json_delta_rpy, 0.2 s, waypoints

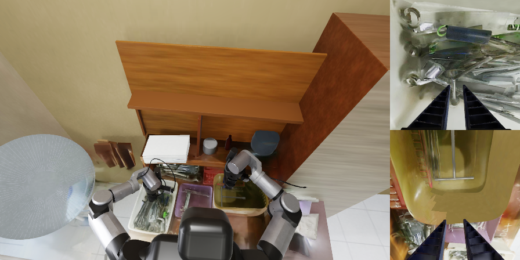R 428 -155 211, 0 8 -100, -100 0 0, 29. L 383 272 57, -1 -1 -100, -100 -2 1, 23. Camera -45 6 1303, 62 3 -78, 6 -100 2

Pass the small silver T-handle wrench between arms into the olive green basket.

{"right": {"position": {"x": -0.1, "y": -0.1, "z": -0.2}, "grip": 0.29}, "left": {"position": {"x": -0.2, "y": 0.9, "z": -7.2}, "rotation": {"roll": 0.1, "pitch": -0.1, "yaw": 0.0}, "grip": 0.21}}
